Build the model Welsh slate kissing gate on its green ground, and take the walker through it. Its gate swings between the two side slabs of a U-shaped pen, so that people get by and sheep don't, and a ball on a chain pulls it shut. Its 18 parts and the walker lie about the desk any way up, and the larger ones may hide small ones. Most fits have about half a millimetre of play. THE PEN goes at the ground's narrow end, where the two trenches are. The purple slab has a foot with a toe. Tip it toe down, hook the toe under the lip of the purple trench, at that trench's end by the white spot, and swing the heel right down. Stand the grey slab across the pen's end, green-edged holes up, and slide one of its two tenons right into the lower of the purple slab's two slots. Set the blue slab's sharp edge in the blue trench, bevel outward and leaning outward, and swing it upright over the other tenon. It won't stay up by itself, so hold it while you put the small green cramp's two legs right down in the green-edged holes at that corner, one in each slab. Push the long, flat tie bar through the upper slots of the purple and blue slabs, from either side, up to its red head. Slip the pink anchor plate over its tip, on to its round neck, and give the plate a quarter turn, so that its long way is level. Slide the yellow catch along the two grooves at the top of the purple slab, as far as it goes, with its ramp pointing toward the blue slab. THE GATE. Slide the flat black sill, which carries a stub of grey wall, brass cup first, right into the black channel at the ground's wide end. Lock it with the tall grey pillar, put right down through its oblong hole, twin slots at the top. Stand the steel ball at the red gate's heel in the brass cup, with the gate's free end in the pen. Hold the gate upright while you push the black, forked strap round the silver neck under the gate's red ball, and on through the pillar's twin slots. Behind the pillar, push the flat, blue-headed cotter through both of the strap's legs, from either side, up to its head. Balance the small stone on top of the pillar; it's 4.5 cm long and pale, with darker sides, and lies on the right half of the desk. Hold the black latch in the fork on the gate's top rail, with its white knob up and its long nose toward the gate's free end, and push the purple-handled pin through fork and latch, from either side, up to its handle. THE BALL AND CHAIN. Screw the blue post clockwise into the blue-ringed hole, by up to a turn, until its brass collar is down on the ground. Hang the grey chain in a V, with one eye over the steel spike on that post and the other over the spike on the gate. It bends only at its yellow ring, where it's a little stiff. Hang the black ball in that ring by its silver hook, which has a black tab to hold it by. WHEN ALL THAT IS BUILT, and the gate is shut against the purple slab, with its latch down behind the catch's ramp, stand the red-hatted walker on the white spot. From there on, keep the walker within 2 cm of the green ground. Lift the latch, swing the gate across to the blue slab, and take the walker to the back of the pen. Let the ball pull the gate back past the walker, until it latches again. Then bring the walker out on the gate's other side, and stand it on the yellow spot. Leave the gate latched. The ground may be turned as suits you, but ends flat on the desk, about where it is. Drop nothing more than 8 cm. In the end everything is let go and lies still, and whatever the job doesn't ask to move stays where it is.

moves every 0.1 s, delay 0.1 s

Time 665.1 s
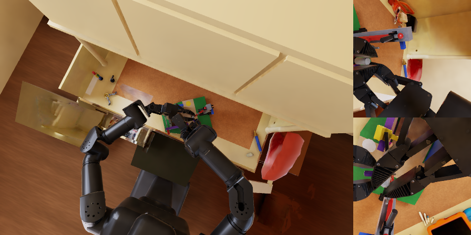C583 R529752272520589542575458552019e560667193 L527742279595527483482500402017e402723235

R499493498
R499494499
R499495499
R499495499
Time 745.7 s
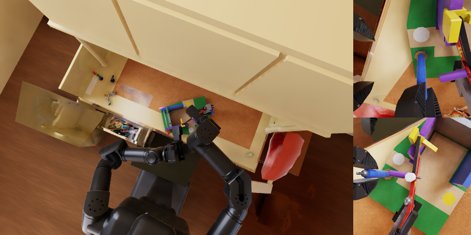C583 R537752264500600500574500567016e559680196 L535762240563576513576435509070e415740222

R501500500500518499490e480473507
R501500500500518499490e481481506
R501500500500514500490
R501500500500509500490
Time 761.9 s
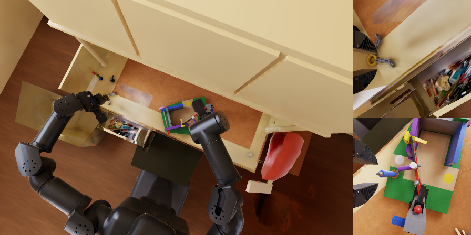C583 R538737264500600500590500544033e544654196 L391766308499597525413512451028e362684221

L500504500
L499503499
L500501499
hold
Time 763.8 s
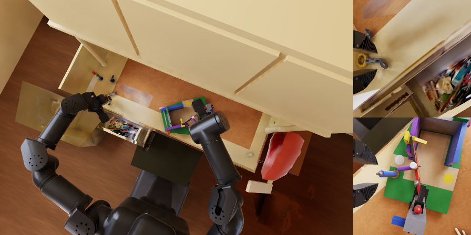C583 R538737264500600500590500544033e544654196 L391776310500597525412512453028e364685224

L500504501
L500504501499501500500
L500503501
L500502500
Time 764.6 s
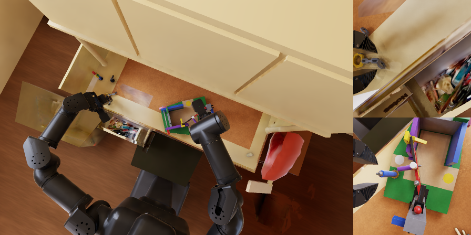C583 R538737264500600500590500544033e544654196 L391778311500597524412511454028e366686226

L500504501
L500504500
L500503501
L500502501500500500472
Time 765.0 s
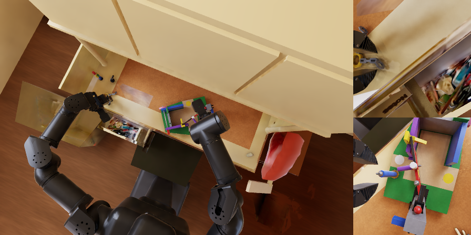C583 R538737264500600500590500544033e544654196 L391779311500597524412511454028e366686226

L500501500500500500472
L500501499500500500481
L500501500500500500492
L500500500500500500492
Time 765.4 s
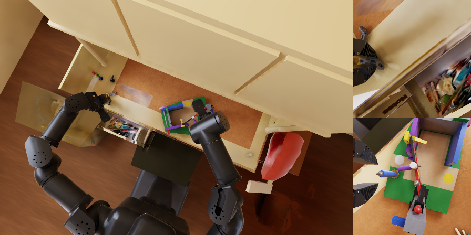C583 R538737264500600500590500544033e544654196 L391780311500597524412512454009e367686227

L500500500500500500492
L500500499
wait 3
L500494500
L500488500
L501489502
L502488503
L501486501
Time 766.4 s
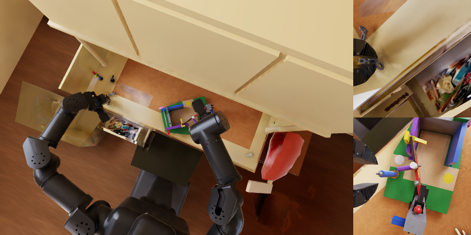C583 R538737264500600500590500544033e544654196 L391777310499597524412511454009e366685226

L502483502
L502486502
L502486503
L501484502
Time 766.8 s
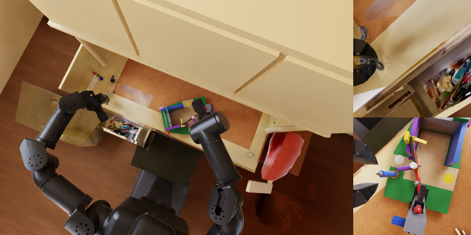C583 R538737264500600500590500544033e544654196 L391772310499597524412511454009e365684225

L501488503
L502495502
L501498501
L501498502
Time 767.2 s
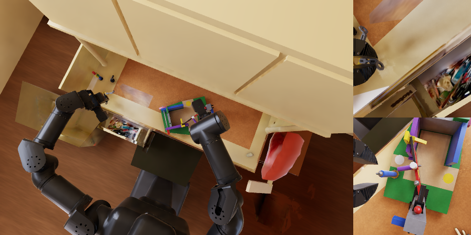C583 R538737264500600500590500544033e544654196 L391769310500597524412511454009e364684224

L500498502
L501498502
L501498501
hold
hold
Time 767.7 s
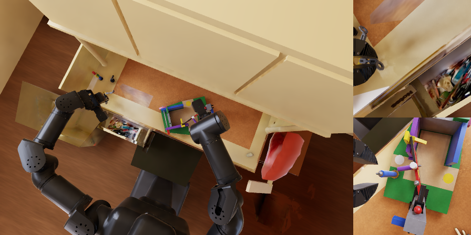C583 R538737264500600500590500544033e544654195 L391769311500597524412511454009e364684224

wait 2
R499500500502497500494 L502495497500499498491
R499500500503494501494 L504490495500499495491
R499499499502494502500 L504490495500499495491
R499499498503494501500 L506491493499498494491
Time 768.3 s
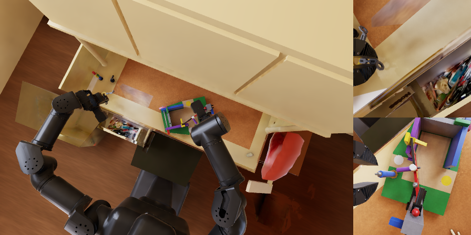C583 R537738264500600502587499549029e547653194 L392766310504597524413515453009e363684223

R498500498504493501500 L508491492499498492491
R498499498503492502500 L507491492499498492491
R498500499503492501500 L507491491499497492491
R499500499502495501500 L505494494500498495491
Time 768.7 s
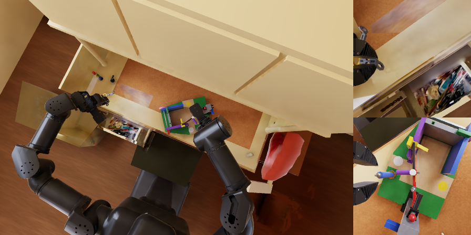C583 R536738263498600507581498558028e553651191 L395763306514596523417524449009e360684219

R500499499502496501500 L505495495500499496491
R499499499503495501500 L508494493500499495491
R499499498503494501500 L508493491499498494491
R498500498503494501500 L509493491499498493491
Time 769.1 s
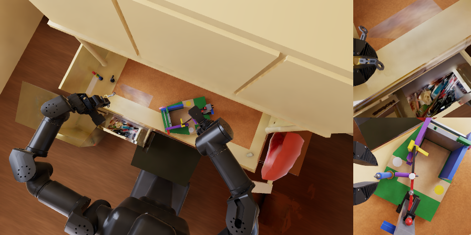C583 R536738263496599510577497564028e557650188 L398760303521595523420530447009e357685216

R498500498503494501500 L509492492500498493491
R499500499502495500500 L507494493500498495491
R499499499502495500500 L508494492499499496491
R499499499502495501500 L510494491499499495491
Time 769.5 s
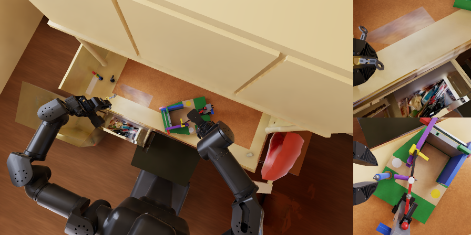C583 R535738263494599513572495570028e560649186 L402757300528593523425536445009e355686212

R499500498502495501500e512505495 L510494492500498495491
R499500498502495501500e512506495 L510494492500498495491
R496502496502495502500 L511494491500499495491
R497501497502495501500 L510494491499499495491
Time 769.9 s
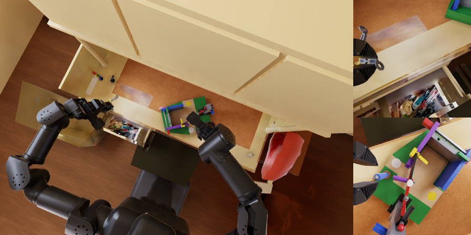C583 R535737262492598516566493575028e564650184 L406755296534591523429541443009e353687209

R498501498502496501500 L509494492499499495491
R498500498502496501500 L509495492500499495491
R500500499502496500500 L511495492500498495491
R499500498502496500500 L511495492499498496491
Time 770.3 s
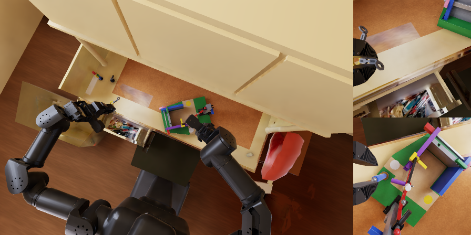C583 R534738262490598518561492579028e567650182 L410753293541589523433546441009e351688205

R499500498502496501500 L512495491500499496491
R499500498502496501500 L511495491500499495491
R499500498502496501500 L511495491499499495491
R499500498502495501500 L511496492499499496491
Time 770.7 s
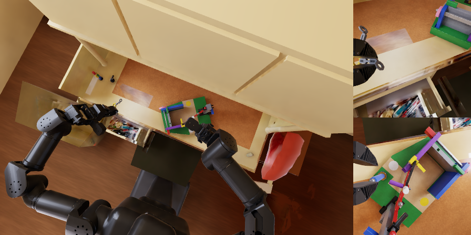C583 R533738261487597521557490582028e569650180 L415750289546586523438550440009e350689202

R500500498501496500500 L510496493500499496491
R499500498501496500500 L510496493500499496491
R498500498502496501500 L511496492500499496491e497496494
R499500497502496501500 L512496491500499496491e497495494
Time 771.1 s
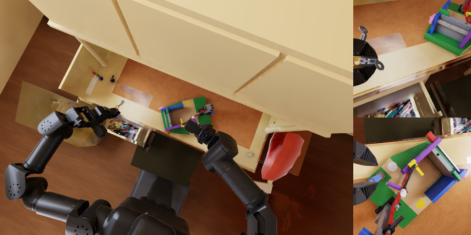C583 R532737260485596522551488585028e571650178 L419748287551583524442553439009e349689199

R500500498502496500500 L510499490499499497491
R499500498502496501500 L511499490499499496491
R499500498502496501500 L512498491499499496491
R499501497502496501500 L511498491499499496491
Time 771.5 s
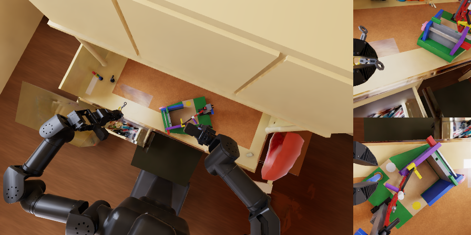C583 R531737260483596524546486588028e573650176 L424746284555580524446557438009e348688197

R499500497502496500500 L510499491499499497491
R499500497501496500500 L510499491499499497491
R498500498502496501500e507505496 L511499491499499496491
R499500498502496501500e508506495 L511499491499499496491
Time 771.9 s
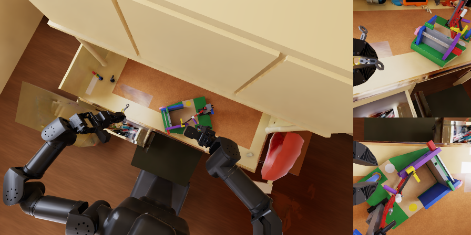C583 R530737259481595525541484590028e575651174 L429745280559577525450559436009e347689195

R498501497501496501500 L512499491499499496491
R497501497502496501500 L512499491499499496491
R498501497502496501500 L512500491499499496491
R499502497502496501500 L512499491499499496491
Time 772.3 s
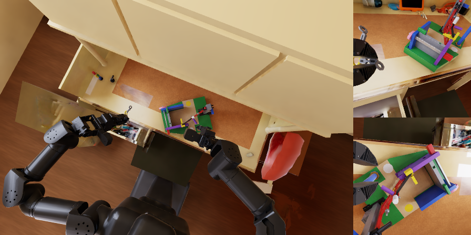C583 R529737258478594527535481592028e578652172 L434743278563573525455562435009e347689193

R499502497501496501500 L510500491499499497491
R499502497501496501500 L510500492499499497491
R498501497502496501500 L512500492499499497491
R498501497501496501500 L512500491499499497491
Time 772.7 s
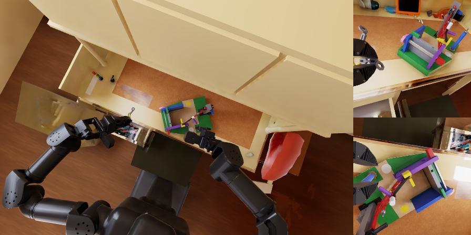C583 R528737258476593528530479593028e580653171 L438742275567570526459563434009e346689191

R498502497501496500500 L512499491499499496491
R499502497502496500500 L512500491498499496491e499495499
R499501497502496501500 L512500491498499496491e499494500
R499501497502496501500 L512500491499499497491
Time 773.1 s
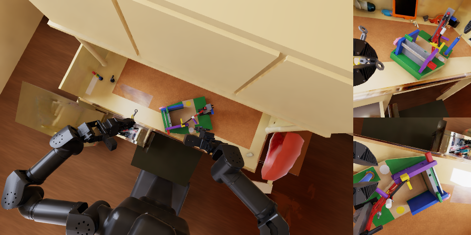C583 R527737257473592529524477594028e581653169 L443741272570566527465565433009e346689191

R499501497501496501500 L511500492499499497491
R499501497501496501500 L511500493499499497491
R499501498502496501500 L512501493499499497491
R499502497501496501500 L513501491499499496491
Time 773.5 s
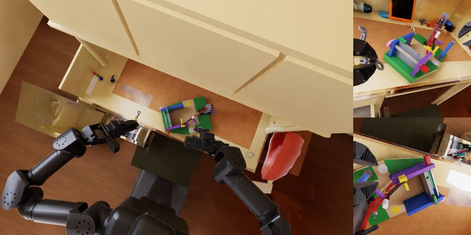C583 R526737256471591530518474595028e583654167 L448740269573563528469566432009e346688190

R499502496501496501500 L513501491499499496491
R499502497502496500500 L513501491499499497491
R498502497502496500500 L513500492499499497491
R498502497501496501500 L513500491499500496491
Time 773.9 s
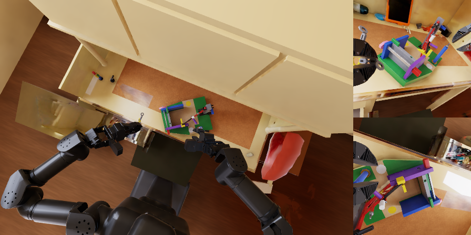C583 R526737256468590531512472595028e584655166 L454740267576558529474568431009e346688190

R499502497501497501500 L512501492499500496491
R500502497501497501500 L512502492499499497491
R498501497502496501500 L513501492499499497491
R499501497502496501500 L514501492499499496491
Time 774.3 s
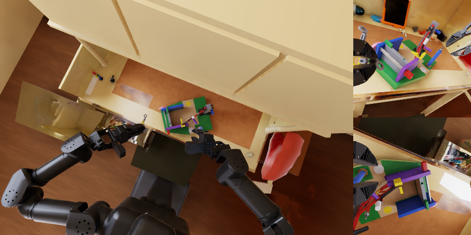C583 R525737255466589531507469595028e585656164 L459739264579554530479569431009e346689191

R499502497502496501500 L514501492499499496491
R499502497501496501500 L513502491498499496491
R498502497501496501500 L513501492498499496491
R499501498502496501500 L513502492499499496491
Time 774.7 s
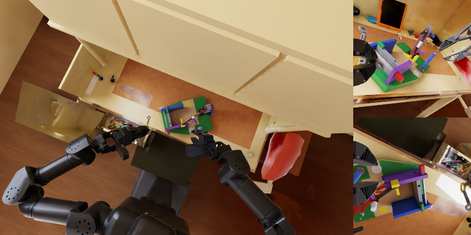C583 R524737254462587531502467594028e587657163 L464738262581549531485569429009e347689193

R500502498501496500500 L512502492499500497491
R500502497501496500500 L512502492499500497491e503496509
R500501498502496501500e505509496 L513501494499499496491e503496510
R500501498502497501500e506510496 L514503492499499496491
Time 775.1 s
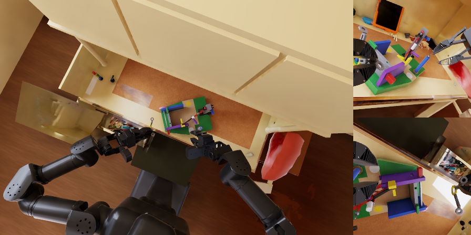C583 R523737253460586531496464593028e587658162 L469738260584545532490570429009e347688196

R498501498501496501500 L514503492499499496491
R497500497501495501500 L514503492498500496491
R500501499502496501500 L513502493498499496491
R501501499502497501500 L513502493499499496491
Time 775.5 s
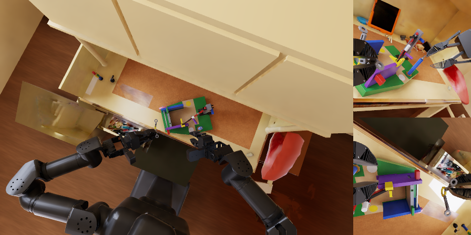C583 R522737252457585531490462592028e589661161 L475738257586539533496570428009e349688200

R501502499501497501500 L512502492499500497491
R501501499502497501500 L512503493499499497491
R501501499502496501500 L513503494499499496491
R500501499502496501500 L514504492498499495491
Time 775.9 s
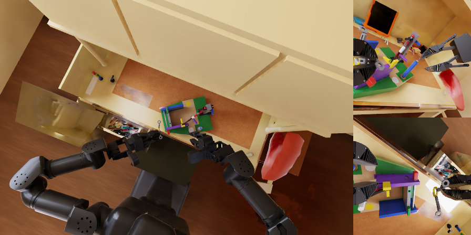C583 R521736252454584531485459590028e590662160 L480737256587534535501570428009e351689204

R500502499502496501500 L514503493498499495491
R501502499502496501500 L514504493499499496491
R501502499502496500500 L514503494499499495491
R501501499502496500500 L514504493498499495491
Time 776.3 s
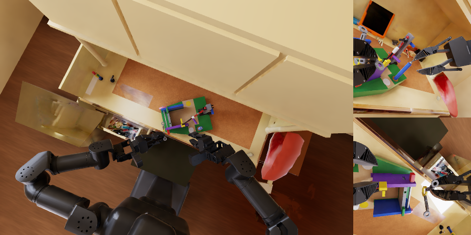C583 R520737251451582530479456587028e590663160 L486737254589528536508569428009e354690209

L508504495
R502502500501498501500 L508504496499499498491
R501502499502496501500 L511503497499498495491
R501502500502495501500 L514504494499499494491
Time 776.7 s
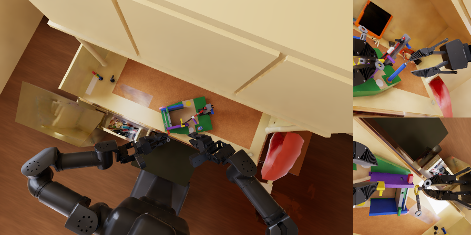C583 R520737251449581529475453585028e591664160 L491737252590522538514567427009e357691214

R500502500502495501500 L513506494499499495491
R500502500502495501500 L513505494498499495491
R500501499502495501500 L513504495498499495491
R500501500502495501500 L512505496499499494491
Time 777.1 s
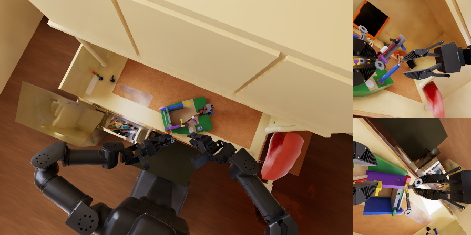C583 R519737250446579528469450581028e591666160 L496738251591515540521565427009e362694221

R500502500502495501500 L511506496499498494491e511515509
R500502501502496500500 L510507496498498495491e510516507
R499502501502496500500 L510505497498499495491
R499501501502496501500 L509504497499499495491
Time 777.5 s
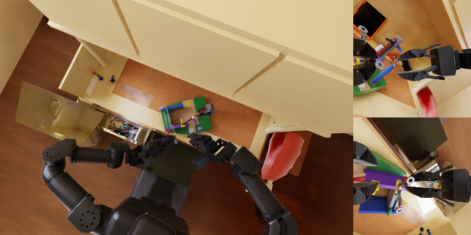C583 R519737250443578526463448577028e591667161 L501739250590508542529562427009e367698225

R500502501502497501500 L508503498499499496491
R500501501502498501500 L506503497499499497491
R499501500 L505503499500499496491
R499502501501499500500 L506504498499499496491
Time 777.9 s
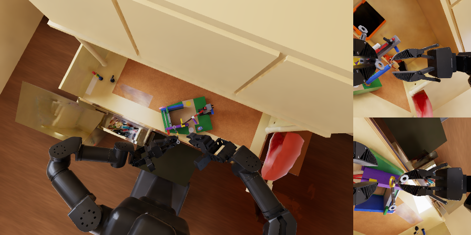C583 R518737250441577525461445574028e591668162 L504739249590502544534560427009e371702227

R499503501501498500500 L505505499499499496491
R499502501 L505503498499499496491
R500502501 L504504499499499497491
R499502501500499500500 L504503499499499497491
